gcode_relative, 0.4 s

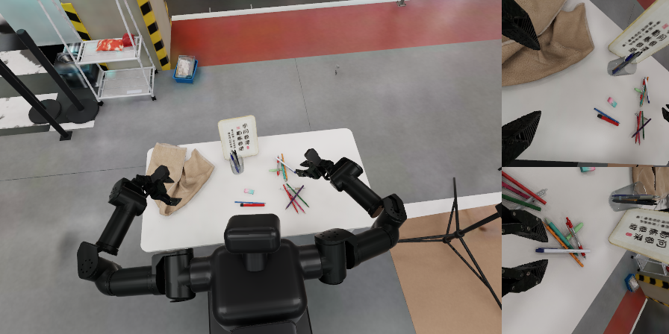R 544 -286 88, 52 41 -75, 69 -71 9, 31. L 445 312 169, 22 -53 -82, -93 -38 0, 95. Camera -156 10 1437, 48 -3 -88, -11 -99 -2

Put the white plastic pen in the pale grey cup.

T1 G91 G1 X16.8 Y12.1 Z-38.8 A-0.4 B0.0 C0.0 S20.2
